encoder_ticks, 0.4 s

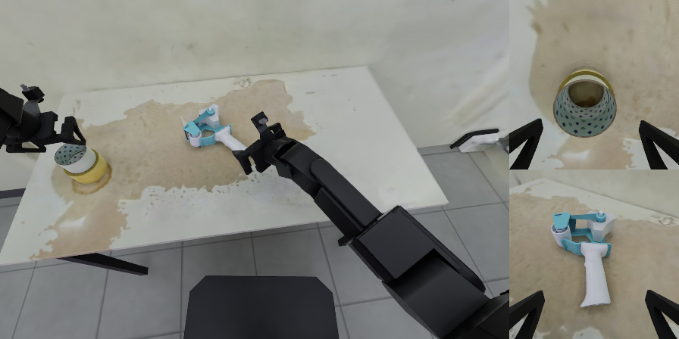R joints -19 8 39 -79 -18 9 27, 586 44 104, 63 62 -47, 70 -71 0, 100. L joints 25 -50 -17 66 55 3 -76, 556 524 132, 19 -1 -98, 20 -98 5, 99. Torso joints 40. Base. Camera 218 26 604, 50 1 -87, 1 -100 0
1834,2144,2491,1146,1842,2148,2358,100,2333,1480,1857,2795,2672,2079,1180,99,40,0,0,2048

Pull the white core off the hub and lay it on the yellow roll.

1834,2144,2491,1146,1842,2148,2358,100,2334,1465,1841,2805,2680,2085,1181,100,40,0,0,2048
